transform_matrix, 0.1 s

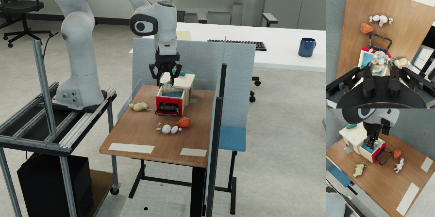R 341 38 148, -1 3 -100, -95 -31 0, 40. Camera 600 -1222 738, -18 86 -48, 98 21 0
matrix: 0.313 -0.950 -0.008 0.341 -0.949 -0.313 0.032 0.038 -0.033 -0.002 -0.999 0.148; gripper: 0.040

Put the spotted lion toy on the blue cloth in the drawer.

matrix: 0.263 -0.965 -0.006 0.353 -0.965 -0.263 0.013 0.065 -0.014 0.002 -1.000 0.140; gripper: 0.000
